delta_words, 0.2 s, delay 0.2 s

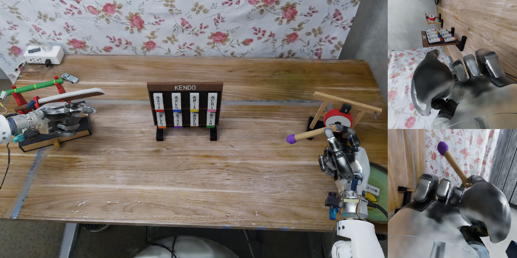R 333 589 414, -42 -58 70, -60 -41 -69, 17, tips 32 -145 243, 32 -171 242, 29 -143 144, 51 -138 138, 63 -148 117. L -297 680 539, 100 7 -5, -2 78 63, 27, tips -44 150 229, -41 187 228, -14 157 133, 6 160 130, 24 168 117. Camera 877, 0 82 57, 100 0 0

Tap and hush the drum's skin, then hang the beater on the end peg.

R right 61 down 11 away 7 tipnear 2 cw 16 tipright 1 close 17l500500500 L left 3 down 3 tipaway 0 open 3t500501500i500499500
